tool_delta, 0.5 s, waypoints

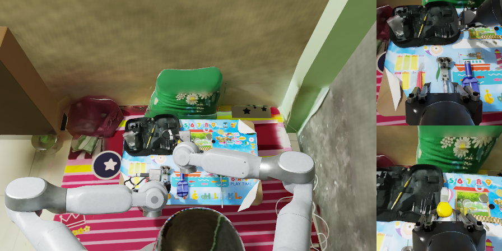R -5 1239 567, -6 84 53, 99 0 11, 37. L -90 1230 391, 0 90 44, 100 0 -1, 44. Camera 1304, 2 88 47, 100 -2 0

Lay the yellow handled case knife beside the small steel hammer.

R375553425494499509481 L507477477500500499532
